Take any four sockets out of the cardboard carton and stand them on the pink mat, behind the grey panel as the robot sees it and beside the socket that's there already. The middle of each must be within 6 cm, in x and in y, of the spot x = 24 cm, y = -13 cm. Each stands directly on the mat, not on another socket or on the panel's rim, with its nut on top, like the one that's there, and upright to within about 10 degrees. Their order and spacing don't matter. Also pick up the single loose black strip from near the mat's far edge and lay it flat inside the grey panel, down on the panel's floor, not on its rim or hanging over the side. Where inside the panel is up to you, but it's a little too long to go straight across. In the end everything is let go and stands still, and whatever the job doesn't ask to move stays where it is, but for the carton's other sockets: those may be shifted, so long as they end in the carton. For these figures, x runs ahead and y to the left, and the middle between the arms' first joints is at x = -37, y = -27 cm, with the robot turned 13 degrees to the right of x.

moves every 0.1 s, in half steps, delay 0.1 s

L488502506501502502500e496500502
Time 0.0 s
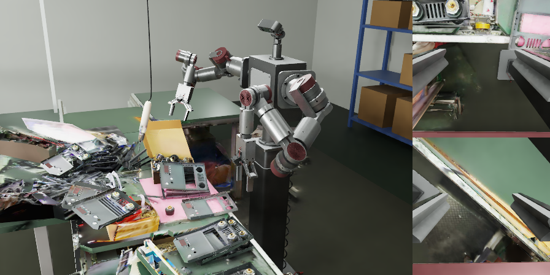C520 R456683814471595487414480547082e473640873 L535683599500600501463499593081e573636573

L457508529506506508500e484502508
L416510555508514516500e469502518
L383510575509522522500e455500526
L354506588508528528500e446498535
L335500598504532534500e438496541
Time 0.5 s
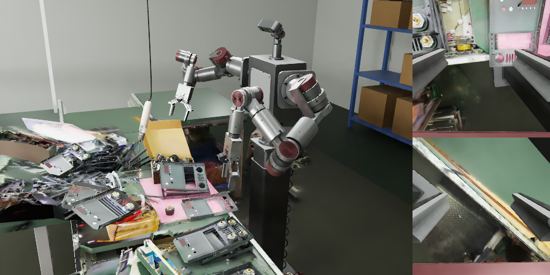C520 R456683814471595487414480547082e473640873 L515685610487599505478492597081e566636576

L330490603500534538500e440494545
L337480599496536540500e443492546
L349472595492536540500e449490545
L375470584491532534500e458488540
L406474567492526527500e468490533
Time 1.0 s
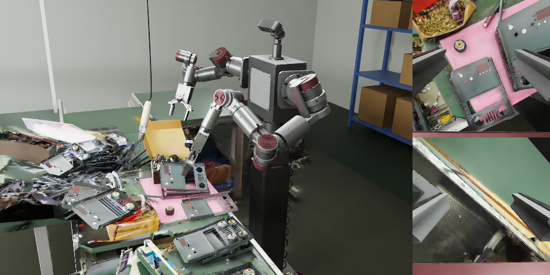C520 R456683814471595487414480547082e473640873 L473680634457590510514496599081e552634587

L446482544495514516500e482496521
L482494518500504504500e493500508
L497502508
L502504504
L502504504
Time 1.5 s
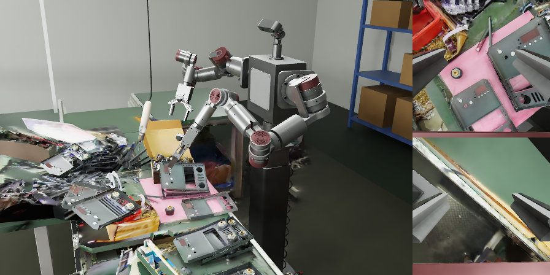C520 R456683814471595487414480547082e474639874 L463677641449585511524502597081e547632591

L502504504
L502504504
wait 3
R499500503500502500500e504498507
R498496510495508498500e514488527
R497490520490516498500e531476554
R494484532488524499500e542456575
R491472539487526500500e551432588
R490460537488526502500e557408587
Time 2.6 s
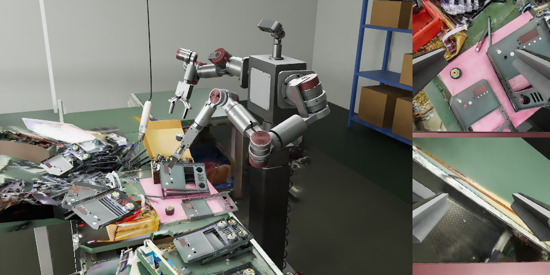C520 R454679817469593482421485560082e480632884 L463677641449585511524501597081e548632591

R492448531488526504500e554382578
R491434514489520506500e548362561
R498432492493512504500e537346537
R502432465493506504500e525340509
R518448448496500500500e510348484
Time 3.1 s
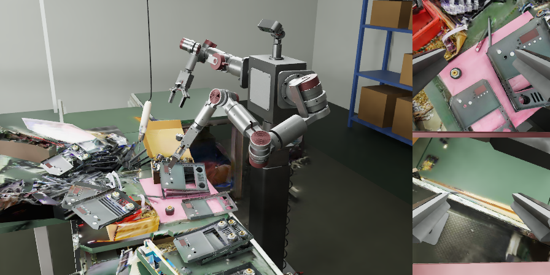C520 R452664819462590477433491574082e491604900 L463677641449585511524501597081e548632591

R533462429495496496500e498362462
R541474422496492493500e489384449
R544488429498490492500e486408447
R540496443498492492500e485434454
R528502467500494496500e489464470
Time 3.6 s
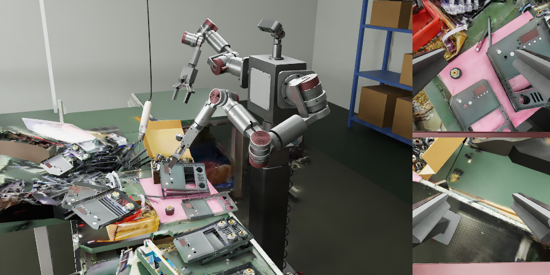C520 R461654799467589470430498571082e490572891 L463677641449585511524501597081e548632591

R512504489e495486487
hold
hold
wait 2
R494496497500502500500e498490492
R475490486502506504500e493472474
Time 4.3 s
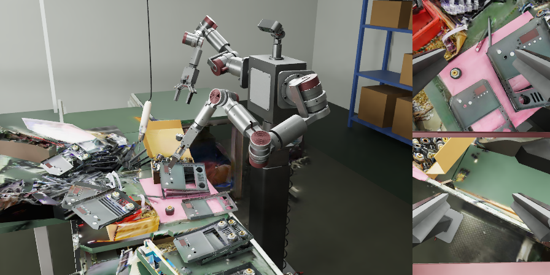C520 R463654796469590469428499570082e489566886 L463677641449585511524501597081e548632591

R455482470504508512500e486448447
R444478448504506516500e480432418
R446482422505502518500e474428390
R459492391502498517500e468434361
R485510363499490512500e467448343
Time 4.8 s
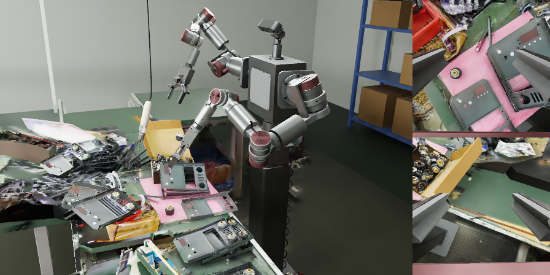C520 R451649781457586472434491575082e484554867 L463677641449585511524501597081e548632591

R520530345498482505500e469470333
R553548339497480499500e474492333
R579562350495478494500e481510343
R594564369495478491500e489522366
R587556403497482490500e494524397
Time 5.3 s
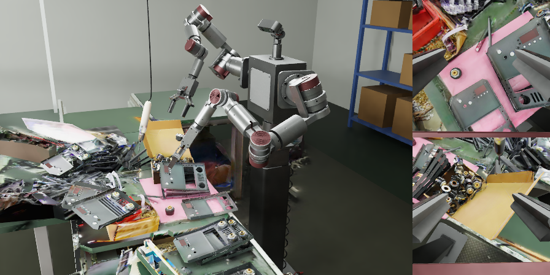C520 R461658742461583461425495565082e478548830 L463677641449585511524501597081e548632591

R557536445499488494500e498518440
R524516481e501508477
R507504496
hold
hold
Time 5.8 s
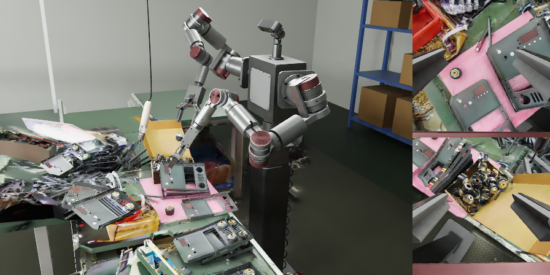C520 R471664731467584457420499560082e477552816 L463677641449585511524501597081e548632591

hold
R494506489e495508494
R480520465501500497500e486526473
R466542439e475548452
R455558427503502496500e472566438
R456572433504502495500e475572439
R461568446504502495500e479568448
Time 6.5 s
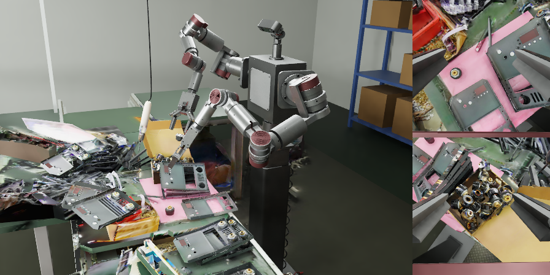C520 R462672718468585458420499560082e473561808 L463677641449585511524501597081e548632591

R475550470e488546468
R493524490e495520487
R499506498
hold
hold
